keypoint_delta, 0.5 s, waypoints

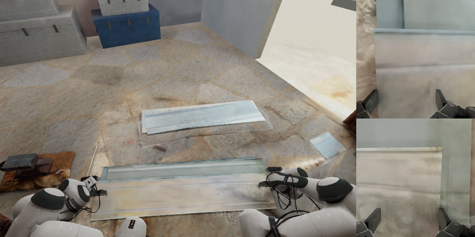R 636 1255 475, -22 96 15, 98 20 9, 89. L -559 1257 413, 20 96 18, 98 -21 2, 89. Camera 1292, 0 73 68, 100 0 0

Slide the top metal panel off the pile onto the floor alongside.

R489506455497499488497503486 L514504454504500490505504489
